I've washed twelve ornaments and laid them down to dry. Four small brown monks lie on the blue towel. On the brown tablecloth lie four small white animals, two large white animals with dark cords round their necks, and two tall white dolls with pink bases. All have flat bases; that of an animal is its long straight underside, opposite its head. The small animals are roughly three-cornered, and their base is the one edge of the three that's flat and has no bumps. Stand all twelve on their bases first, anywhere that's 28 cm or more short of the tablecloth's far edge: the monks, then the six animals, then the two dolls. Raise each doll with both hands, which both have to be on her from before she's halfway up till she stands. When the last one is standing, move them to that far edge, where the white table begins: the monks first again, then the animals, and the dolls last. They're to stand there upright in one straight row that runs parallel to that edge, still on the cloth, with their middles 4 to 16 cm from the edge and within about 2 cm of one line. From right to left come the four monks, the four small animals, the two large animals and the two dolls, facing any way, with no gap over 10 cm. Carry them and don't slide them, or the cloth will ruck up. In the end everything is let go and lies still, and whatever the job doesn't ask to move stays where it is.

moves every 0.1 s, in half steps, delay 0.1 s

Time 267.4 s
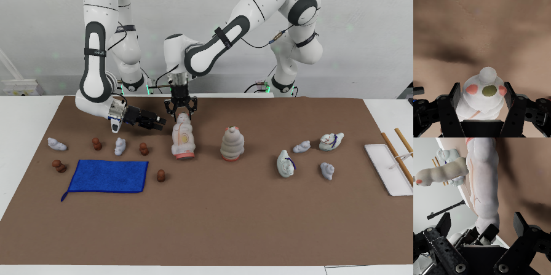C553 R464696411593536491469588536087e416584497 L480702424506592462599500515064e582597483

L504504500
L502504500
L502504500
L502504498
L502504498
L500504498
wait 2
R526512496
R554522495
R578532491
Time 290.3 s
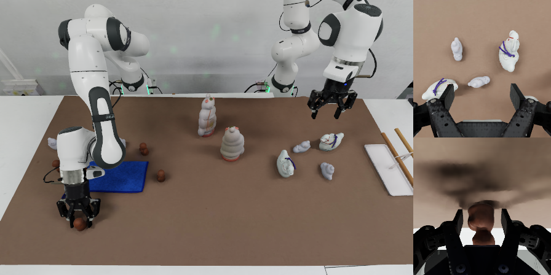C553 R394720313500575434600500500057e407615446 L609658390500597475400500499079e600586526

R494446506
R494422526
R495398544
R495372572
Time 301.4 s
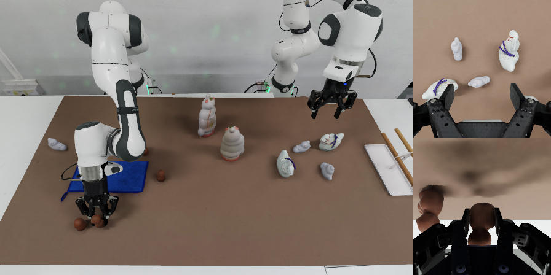C553 R413714313501576435600500502038e422612451 L609658390500597475400500500079e600586526

R502512484
R498510486
R496510486
R496504486
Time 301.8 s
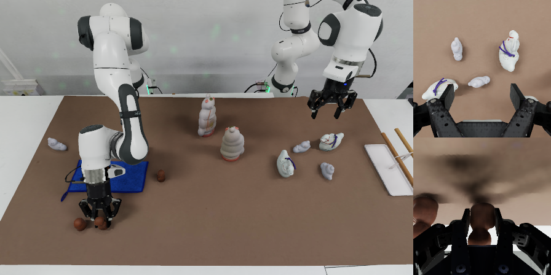C553 R414717313501576435600500501038e422614449 L609658390500597475400500500079e600586526

R496504486
R496504488
R498500488
R496498488
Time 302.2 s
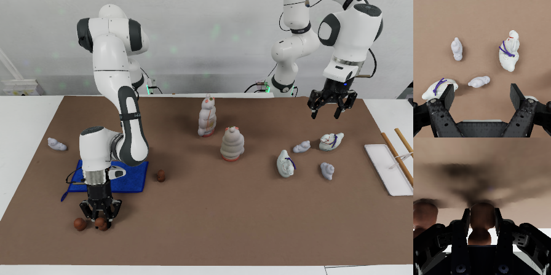C553 R414719313501576435600500501037e421615448 L609658390500597475400500500079e600586526

R496498488
R496498490
R498498490
R498498490
R498498490
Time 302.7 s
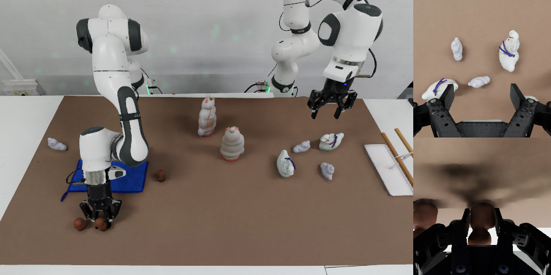C553 R414719312501576435600499500037e421615448 L609658390500597475400500500079e600586526

R498498492
R498498494
hold
hold
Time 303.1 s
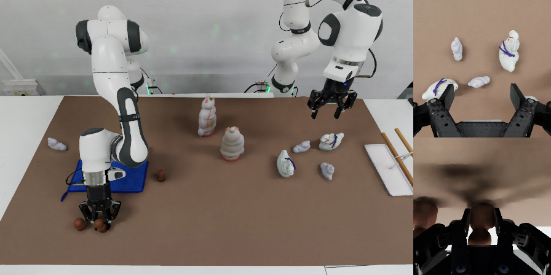C553 R414719311500575434600500500037e420616447 L609658390500597475400500500079e600586526

hold
hold
hold
hold
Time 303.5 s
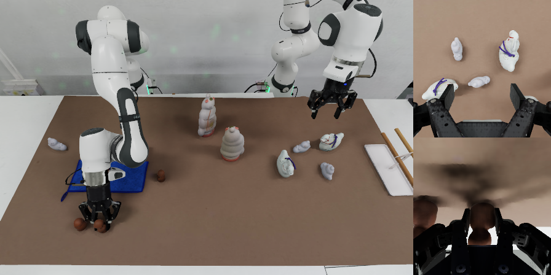C553 R414719311500575434600500501037e420616447 L609658390500597475400500500079e600586526

R500498502500500500519
R500498502500500500519
R500498502500500500519
R500500502500500498514
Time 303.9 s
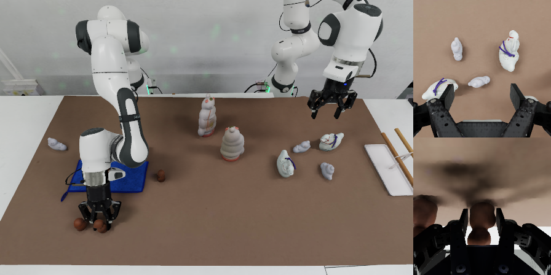C553 R414719311500575434600500501049e420616447 L609658390500597475400500500079e600586526

hold
hold
hold
hold
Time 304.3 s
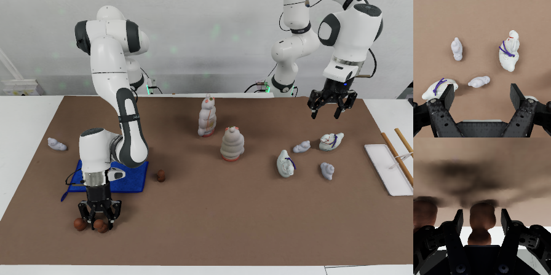C553 R414719311501575434600499500056e420616447 L609658390500597475400500500079e600586526

R502498502
R502498502
R502496502
R500494502
R500492502
R500476516
R500460528
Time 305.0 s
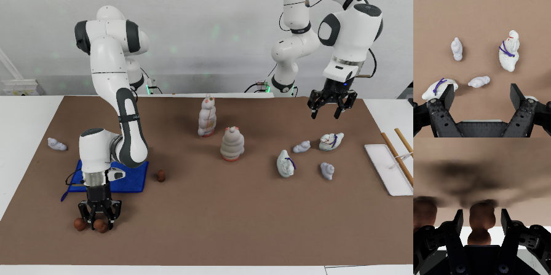C553 R414719311501575434600499500056e419616447 L609658390500597475400500500079e600586526

R499434550
R499414574
R506394602504494502500
R518384622508488502500
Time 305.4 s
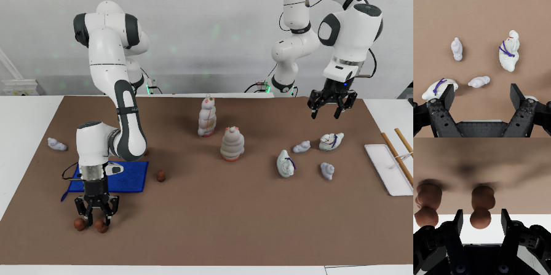C553 R413710313501573432600500501056e419610452 L609658390500597475400500500079e600586526

R538398631512474500500
R554418633516462498500
R562448627516454498500
R562470617516448500500
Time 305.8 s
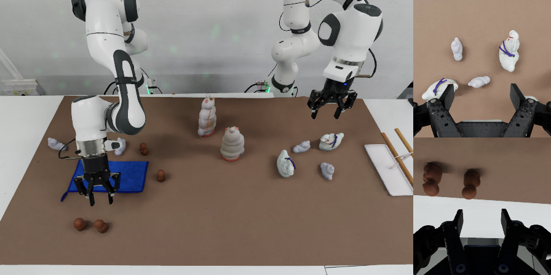C553 R419693326508575434599501514056e418597467 L609658390500597475400500500079e600586526

R547488589512462500500
R547498583508462500500
R553502583508458498500
R543504569506466498500
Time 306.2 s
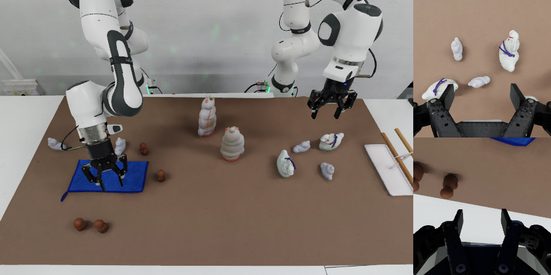C553 R428690338521578441593502536056e413591476 L609658390500597475400500500079e600586526

R547500573504464494500
R555498579504460494500
R545498569502468492500
R551500573502466492505
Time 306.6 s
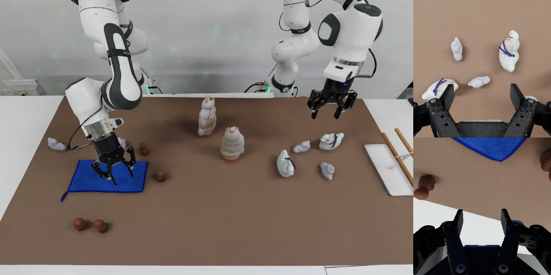C553 R435691345532579448584502554056e412589480 L609658390500597475400500500079e600586526

R557506579500460492505
R547506569500468492505
R547516569500466490500
R549524571498464490500
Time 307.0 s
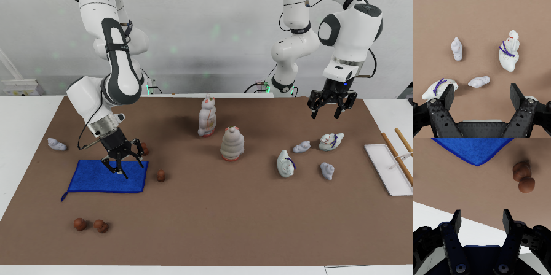C553 R442692353542579455572501569061e411587484 L609658390500597475400500500079e600586526

R543524565498468490500
R535530557498474490500
R529532546498480490500
R525532538498484490500
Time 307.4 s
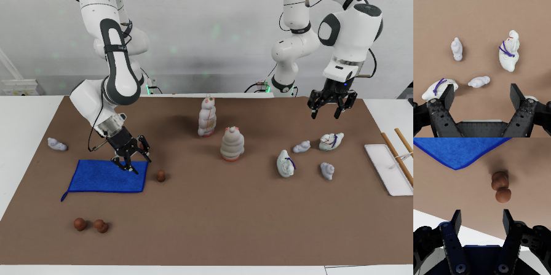C553 R448697360550578462560501580061e411587484 L609658390500597475400500500079e600586526

R519532532500488490500
R518530524500490492500
R516530518500492492500
R514528514500494492500
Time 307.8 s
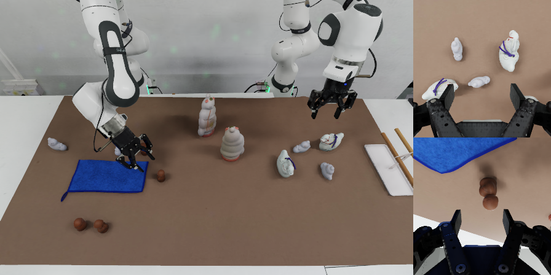C553 R451700365554576465553501585061e411587484 L609658390500597475400500500079e600586526

R514528512500496492500
R512528512502496494500
R512528512502496494500
R512522510502496494500
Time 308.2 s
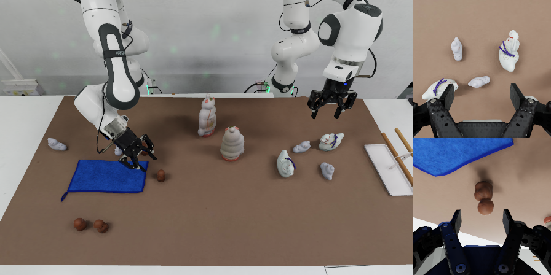C553 R452703366556576466550501586061e411588483 L609658390500597475400500500079e600586526

R508518506500498494500
R506514504500500492500
R506510504502502492500
R506510504502502494500
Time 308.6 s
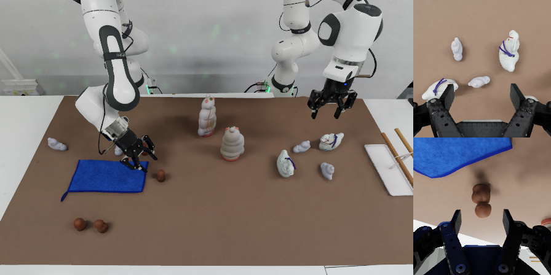C553 R453704367556576467549502587061e411588482 L609658390500597475400500500079e600586526

R506510504502502494500
R504510504
R502508502
hold
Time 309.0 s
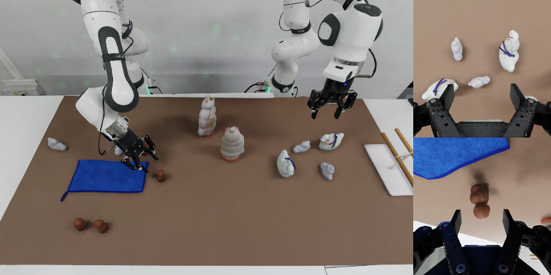C553 R453705367558575467549500587061e411588482 L609658390500597475400500500079e600586526

hold
hold
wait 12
R518518490
R536540481
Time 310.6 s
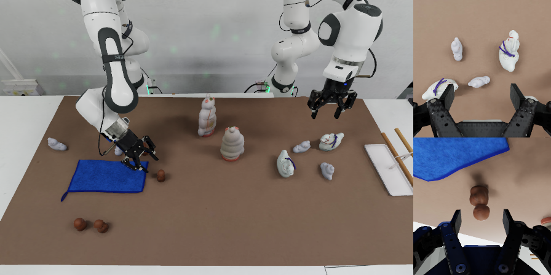C553 R453706367558574467550499587061e412589481 L609658390500597475400500500079e600586526

R546556473
R547570467
R537570467
R529564470
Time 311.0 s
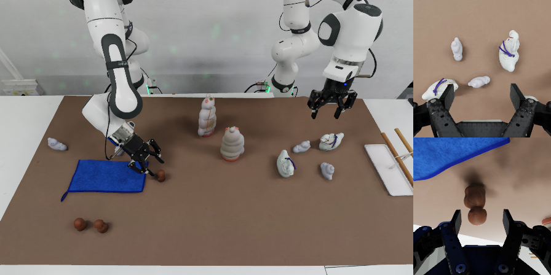C553 R459710365560573468549498587061e414591476 L609658390500597475400500500079e600586526

R520550474
R516540480
R510526484
R506516490
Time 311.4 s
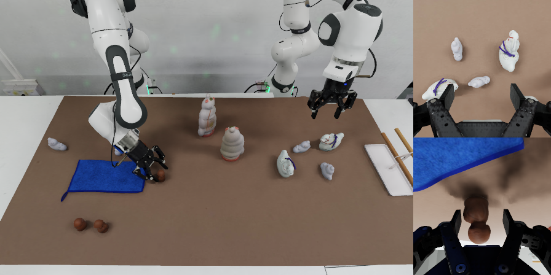C553 R462717363560573468549498587061e416594471 L609658390500597475400500500079e600586526

R502512492
R502510494
R502510494500502504460
R502512494500502504460
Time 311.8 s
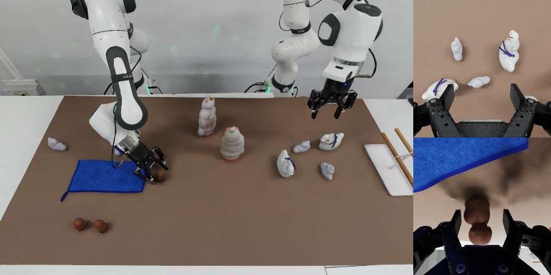C553 R462717362560573468549498587061e416595470 L609658390500597475400500500079e600586526

R504512496500502504460
R504510496500502502460
R502510498500500502463
R500510500500500502463
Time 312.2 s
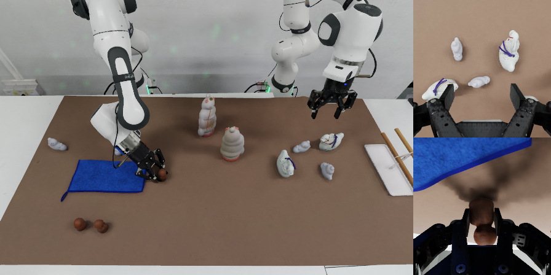C553 R463717361559574467550500587037e417595470 L609658390500597475400500500079e600586526

R498488500502506502463
R498464500502514500490
R490436490502530500490
R486406480500542500490
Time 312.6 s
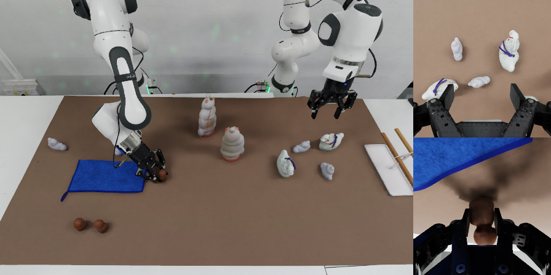C553 R463717360556575465553500585037e417595470 L609658390500597475400500500079e600586526

R475400462498546498490
R467406449498544496490
R463426449498538494490
R453450439500536496490
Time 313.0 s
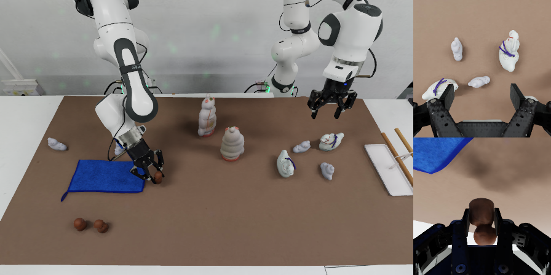C553 R460708353546575453571501570037e418593473 L609658390500597475400500500079e600586526

R449468431500538498490
R449482427500536498490
R449494417500536500490
R449502411500536500490
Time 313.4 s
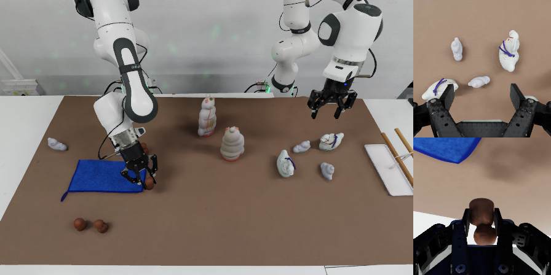C553 R453704345537574444583500555037e419595471 L609658390500597475400500500079e600586526

R453502411500534500490
R454502409500536500490
R452502407500538500490
R455498413498536500490
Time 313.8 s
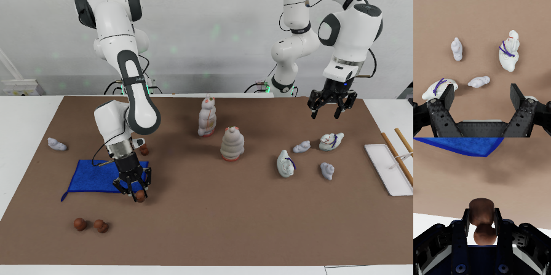C553 R446707333526575439592499538037e422600464 L609658390500597475400500500079e600586526

R455502411498538502490
R455506413498538502490
R457506417496536502490
R463510427496534502490
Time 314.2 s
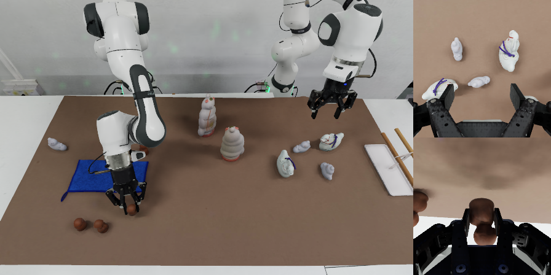C553 R439711322514576436598499519037e428608458 L609658390500597475400500500079e600586526

R467510437496530502490
R471508446498526502490
R477502458498520502490
R480504472498512500490
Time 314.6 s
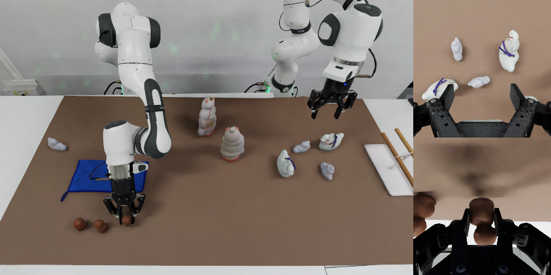C553 R436714314503575434600500505037e437616454 L609658390500597475400500500079e600586526

R484504482500506500490
R482502488e504510494
R480500490e502508496
R482500490
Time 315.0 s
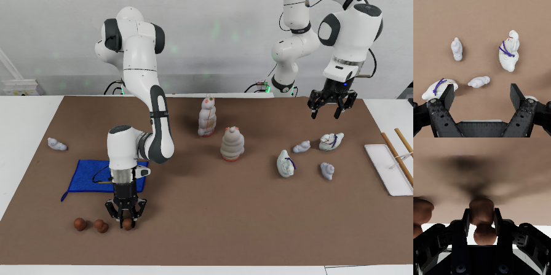C553 R436717313501575433600501502037e440620453 L609658390500597475400500500079e600586526

R484502494
R484506496
R484510496
R484510496
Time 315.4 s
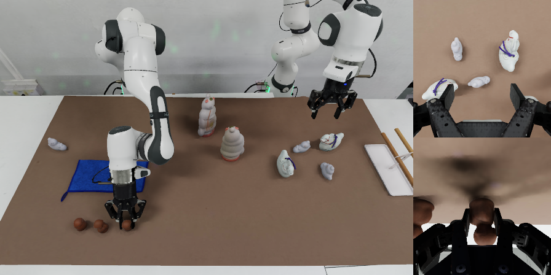C553 R436717312500574433600501502037e440621452 L609658390500597475400500500079e600586526

R484510498
R484510498
R484510498
R484510498
R484510498
R484510498
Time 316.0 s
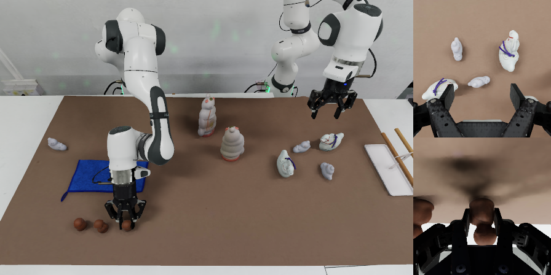C553 R436717312500574433600501501037e440621452 L609658390500597475400500500079e600586526

R484510498
R484508498502502498519
R484504498502502498519
R484504498502502498519
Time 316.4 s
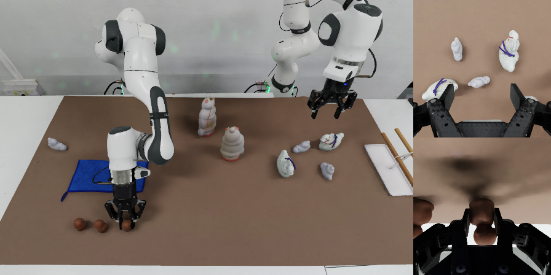C553 R436718312500574433600501501039e440621452 L609658390500597475400500500079e600586526

R486500498502502498514
R486474506
R488448512
R489414530502500498500
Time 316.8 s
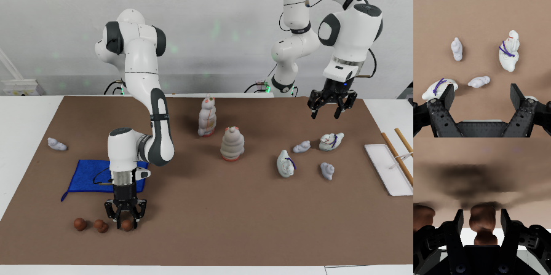C553 R435719312500574433600501501056e441621452 L609658390500597475400500500079e600586526

R493388550504496498500
R497382586512484500500
R494388618520472502500
R488414636528460504500
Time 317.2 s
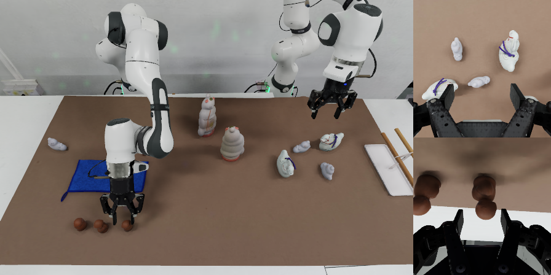C553 R435706313500573432600506505056e441615458 L609658390500597475400500500079e600586526

R484438642530454505500
R484460642530450505500
R488472640528448506500
R492480638526446506500
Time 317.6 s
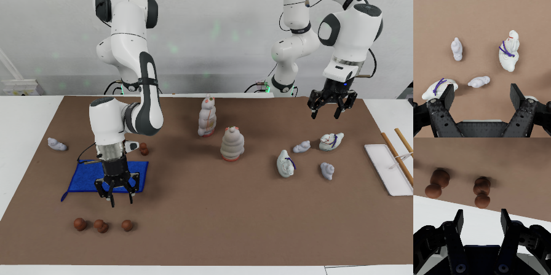C553 R434697327509580441596509528056e433601469 L609658390500597475400500500079e600586526

R494486636524444504500
R496488636520444502500
R494488634520444502500
R492488634518442500500
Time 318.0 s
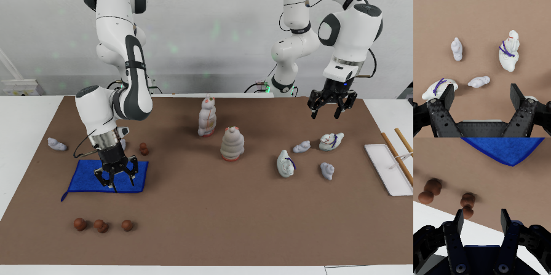C553 R434696341519586453584511553056e424593476 L609658390500597475400500500079e600586526

R492488632516442498500
R490488632514442498505
R490488632514442496505
R492490634512442494505
